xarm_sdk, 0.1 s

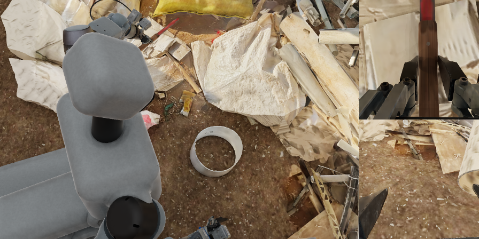R 301 -215 225, 81 10 -58, 13 -99 1, 101. L 307 790 55, 50 24 -83, 44 -90 0, 23. Camera -1 -509 1726, 16 45 -88, 94 -33 0
right.set_servo_cartesian([301.3, -214.7, 224.9, 179.1, -54.7, 8.3])
right.set_gripper_position(850)
left.set_servo_cartesian([307.3, 789.6, 55.1, -179.9, -34.0, 25.8])
left.set_gripper_position(197)

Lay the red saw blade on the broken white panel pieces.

left.set_servo_cartesian([307.2, 789.3, 52.6, -180.0, -34.0, 25.7])
left.set_gripper_position(0)
